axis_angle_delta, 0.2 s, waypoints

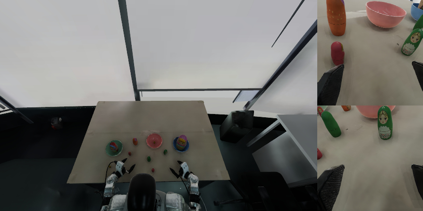R 241 -190 44, 67 66 -33, 64 -75 -19, 82. L 262 145 63, 78 -58 -23, -55 -81 19, 82. Camera -46 -45 1077, 65 -2 -76, -1 -100 2

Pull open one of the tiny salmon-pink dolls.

right position: -0.2 0.8 -0.1; rotation: -0.12 -0.14 0.98 3.5; gripper: 7.5
left position: -0.3 -0.9 -0.1; rotation: 0.06 -0.19 -0.98 4.1; gripper: 7.4
